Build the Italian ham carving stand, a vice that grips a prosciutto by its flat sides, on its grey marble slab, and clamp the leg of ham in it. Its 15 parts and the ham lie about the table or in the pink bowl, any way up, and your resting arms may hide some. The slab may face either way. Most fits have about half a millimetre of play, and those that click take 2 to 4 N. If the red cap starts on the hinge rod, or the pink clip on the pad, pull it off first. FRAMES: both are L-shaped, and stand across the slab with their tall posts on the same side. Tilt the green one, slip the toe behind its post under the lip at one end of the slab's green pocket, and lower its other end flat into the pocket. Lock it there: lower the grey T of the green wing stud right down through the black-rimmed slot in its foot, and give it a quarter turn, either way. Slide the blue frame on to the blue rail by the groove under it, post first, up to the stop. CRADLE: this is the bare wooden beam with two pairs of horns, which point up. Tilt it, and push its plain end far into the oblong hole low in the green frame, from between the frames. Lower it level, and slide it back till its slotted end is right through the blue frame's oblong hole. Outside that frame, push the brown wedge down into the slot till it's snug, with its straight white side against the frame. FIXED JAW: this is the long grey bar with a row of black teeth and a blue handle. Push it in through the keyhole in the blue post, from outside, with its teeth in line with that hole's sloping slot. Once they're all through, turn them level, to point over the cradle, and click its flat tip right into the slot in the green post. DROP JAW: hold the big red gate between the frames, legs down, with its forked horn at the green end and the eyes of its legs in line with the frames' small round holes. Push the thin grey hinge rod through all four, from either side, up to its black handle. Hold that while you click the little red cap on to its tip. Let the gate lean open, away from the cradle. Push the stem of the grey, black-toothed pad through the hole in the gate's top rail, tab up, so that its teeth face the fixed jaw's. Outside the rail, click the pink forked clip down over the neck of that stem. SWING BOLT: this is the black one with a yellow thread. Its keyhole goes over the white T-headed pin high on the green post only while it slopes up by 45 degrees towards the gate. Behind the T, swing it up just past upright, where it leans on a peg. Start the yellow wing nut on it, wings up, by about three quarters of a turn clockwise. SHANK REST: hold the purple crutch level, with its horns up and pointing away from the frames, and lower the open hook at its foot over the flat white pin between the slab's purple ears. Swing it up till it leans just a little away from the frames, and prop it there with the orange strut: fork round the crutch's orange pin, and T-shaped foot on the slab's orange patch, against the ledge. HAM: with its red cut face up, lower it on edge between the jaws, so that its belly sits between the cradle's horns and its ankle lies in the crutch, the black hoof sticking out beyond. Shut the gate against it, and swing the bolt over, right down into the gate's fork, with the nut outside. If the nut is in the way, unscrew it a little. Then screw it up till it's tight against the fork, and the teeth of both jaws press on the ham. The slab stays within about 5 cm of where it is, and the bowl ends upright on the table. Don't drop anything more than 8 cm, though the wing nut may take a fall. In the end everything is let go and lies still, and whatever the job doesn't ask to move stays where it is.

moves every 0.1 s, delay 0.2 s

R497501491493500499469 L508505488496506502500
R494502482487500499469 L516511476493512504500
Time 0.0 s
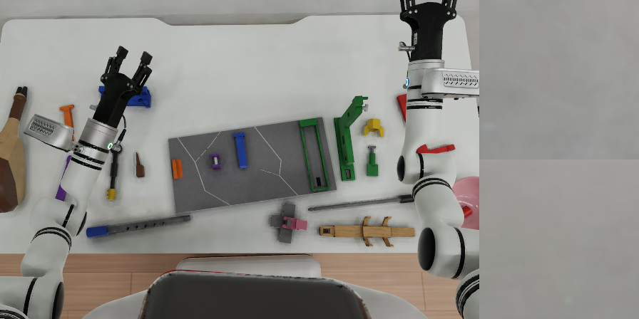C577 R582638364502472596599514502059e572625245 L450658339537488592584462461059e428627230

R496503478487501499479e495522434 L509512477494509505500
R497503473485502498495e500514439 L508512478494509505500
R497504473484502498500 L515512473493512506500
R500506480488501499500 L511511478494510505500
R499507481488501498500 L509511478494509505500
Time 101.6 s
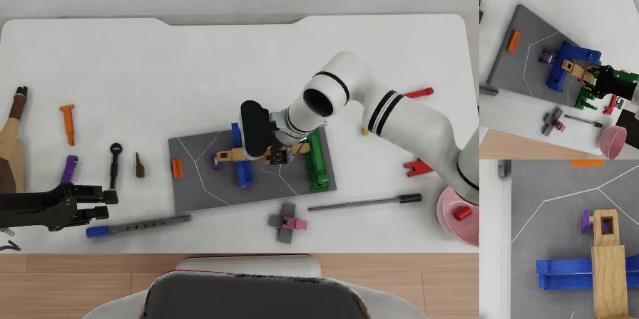C577 R516699300481598498486500599026e571600272 L452633264576565511554429544037e384580202

R508501502
R506501501
R503501500
R503500501
R503500501
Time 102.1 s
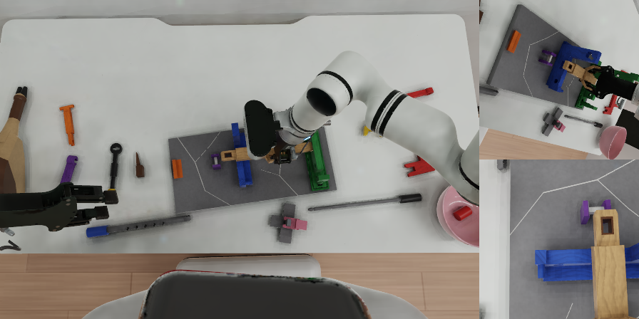C577 R518700301482598498485500599026e572600271 L452633264576565511554429544037e384580202

R503500501
R503500501
R502500500
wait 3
R500501500
hold
R506502501
R512503502
R515503503
R514502503
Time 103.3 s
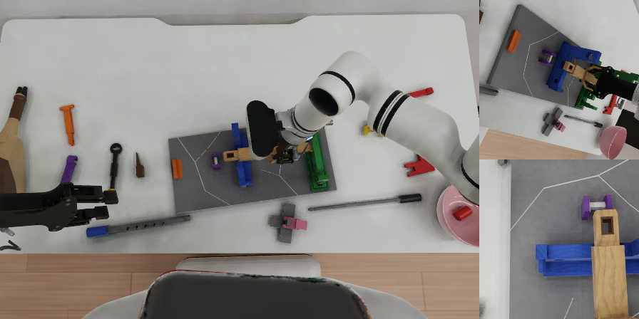C577 R520700301483598498485500599026e573600271 L452633264576565511554429544037e384580202

R514502502500500499500
R513502502
R507502501
R507501501
R506501502
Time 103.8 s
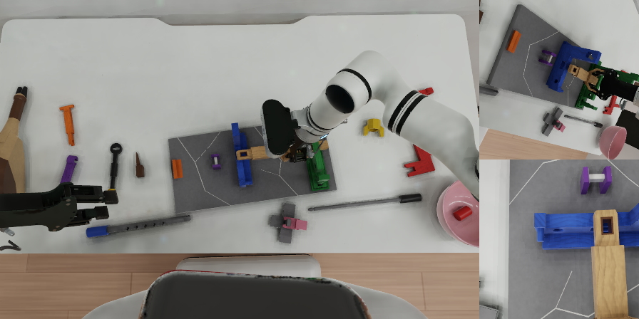C577 R527701302484599498485500599026e576600270 L452633264576565511554429544037e384580202

R508501502
R506501501
R503502501501501496500
R500503500501501493500
R499504500502498491500
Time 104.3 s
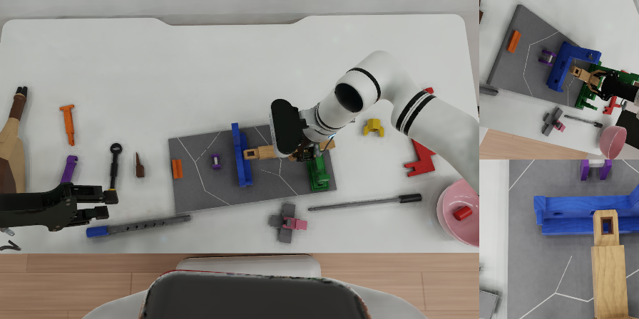C577 R530702303485599498486500599026e577600270 L452633264576565511554429544037e384580202

R499503500501499491500
R499502500501499494500
hold
hold
hold
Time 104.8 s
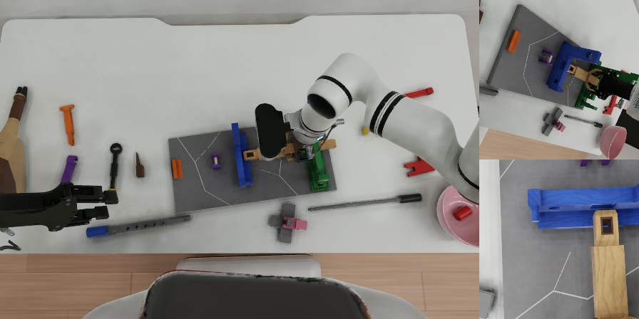C577 R531703303497600500486499599026e571599272 L452633264576565511554429544037e384580202

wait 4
R497500500
R495500500
R494500499
R494500499
R495500500
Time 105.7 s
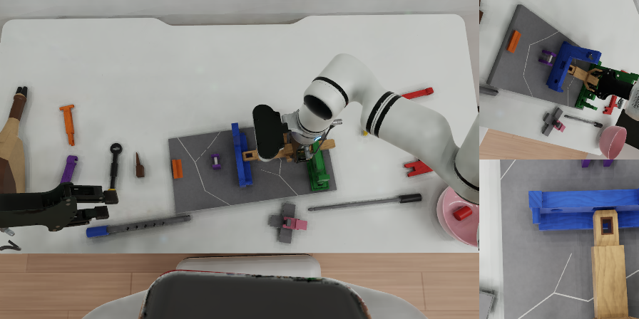C577 R530704302497600500485499599026e570599272 L452633264576565511554429544037e384580202

R495500500
R496500500
R496500500
R497500500
R497500500
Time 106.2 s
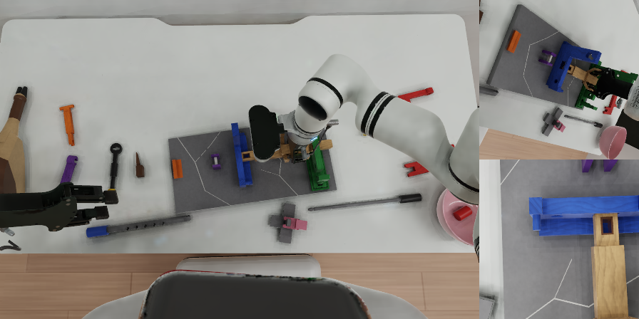C577 R529704302498600500485500599026e569599272 L452633264576565511554429544037e384580202

R497500500
R497500500
R497500500
R497500500
R498500500
R498500500
R498500500
R498500500
R498500500
R500500500
R502500501
R504500501
R506500501
R506501501
R505501501
R505500501
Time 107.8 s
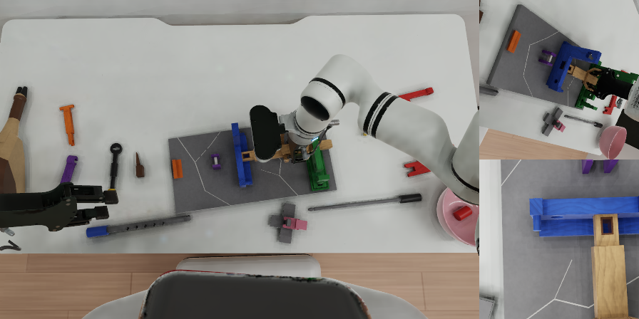C577 R528704302497600500485499599026e569599272 L452633264576565511554429544037e384580202

R505500501
R505500501
R505500501
R504500501
R504500501
R503500500
R503500500
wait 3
